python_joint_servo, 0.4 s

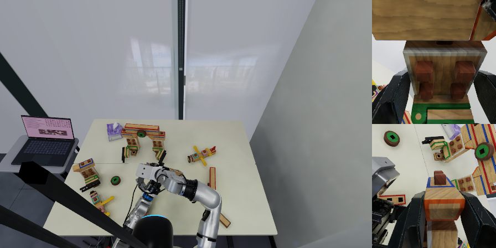R joints -117 -40 64 2 72 61 7, 345 63 270, 60 53 -60, 79 -27 55, 31. L joints -25 18 -17 -14 -75 4 -4, 350 14 216, 75 -52 41, -61 -31 73, 63. Camera -62 -68 1000, 68 -4 -73, -3 -100 2
right.servo_j([-2.044, -0.705, 1.123, 0.029, 1.257, 1.065, 0.119])
right.gripper.move(0.031)
left.servo_j([-0.431, 0.307, -0.299, -0.251, -1.314, 0.071, -0.075])
left.gripper.move(0.063)

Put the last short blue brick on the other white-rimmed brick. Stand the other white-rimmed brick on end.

right.servo_j([-2.039, -0.714, 1.123, 0.020, 1.256, 1.063, 0.120])
right.gripper.move(0.000)
left.gripper.move(0.022)
